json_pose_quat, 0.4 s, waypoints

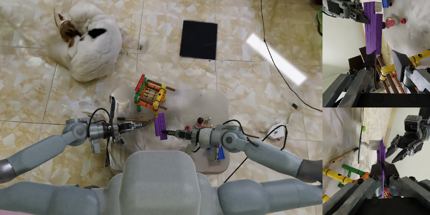R 296 -23 189, 22 93 -29, -21 34 92, 5. L 328 59 194, 23 -91 -34, 11 37 -92, 25. Camera -4 -2 1285, 35 -1 -94, -1 -100 0
{"right": {"position": [0.296, -0.023, 0.189], "rotation": [0.154, -0.021, 0.804, 0.574], "gripper": 0.005}, "left": {"position": [0.328, 0.059, 0.194], "rotation": [0.125, -0.019, 0.819, -0.560], "gripper": 0.025}}

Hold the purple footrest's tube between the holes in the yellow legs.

{"right": {"position": [0.312, -0.034, 0.144], "rotation": [0.186, 0.104, 0.765, 0.608], "gripper": 0.000}, "left": {"rotation": [0.126, -0.018, 0.819, -0.559], "gripper": 0.026}}
